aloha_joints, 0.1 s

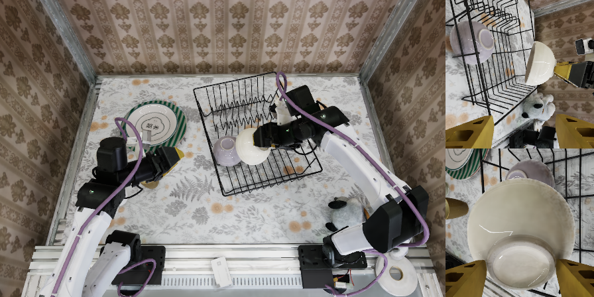R joints 25 83 78 -56 -22 23, 287 -97 227, 23 52 -82, 19 -85 -49, 53. L joints -11 41 40 -30 41 -53, 217 152 260, 51 -77 -39, -2 -46 89, 43. Camera -164 24 992, 49 0 -87, 0 -100 0
[-0.185, 0.719, 0.706, -0.517, 0.714, -0.919, 0.46, 0.441, 1.449, 1.359, -0.985, -0.390, 0.407, 0.57]

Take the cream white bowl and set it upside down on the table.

[-0.246, 0.687, 0.638, -0.161, 0.909, -1.239, 0.47, 0.410, 1.223, 1.077, -0.542, -0.705, 0.606, 0.13]
